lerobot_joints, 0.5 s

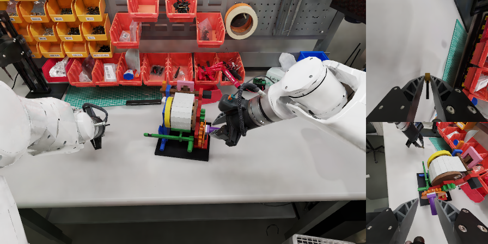R joints 30 -46 -22 -93 70 36 41, 505 -16 182, 26 57 -78, 96 -21 18, 34. L joints -48 -72 103 -96 90 1 -5, 586 401 52, 66 20 -73, 66 30 68, 11. Camera 85 38 672, 67 7 -74, 10 -99 0
{"right_j1.pos": 30.2, "right_j2.pos": -46.3, "right_j3.pos": -21.8, "right_j4.pos": -93.2, "right_j5.pos": 69.7, "right_j6.pos": 36.2, "right_j7.pos": 40.9, "right_grip.pos": 41, "left_j1.pos": -47.7, "left_j2.pos": -72.0, "left_j3.pos": 102.6, "left_j4.pos": -96.2, "left_j5.pos": 90.1, "left_j6.pos": 1.0, "left_j7.pos": -5.5, "left_grip.pos": 13}

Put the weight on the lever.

{"right_j1.pos": 28.9, "right_j2.pos": -43.8, "right_j3.pos": -24.5, "right_j4.pos": -86.2, "right_j5.pos": 60.0, "right_j6.pos": 18.2, "right_j7.pos": 52.8, "right_grip.pos": 41, "left_j1.pos": -51.1, "left_j2.pos": -67.9, "left_j3.pos": 96.2, "left_j4.pos": -103.6, "left_j5.pos": 72.4, "left_j6.pos": 0.4, "left_j7.pos": -10.5, "left_grip.pos": 0}
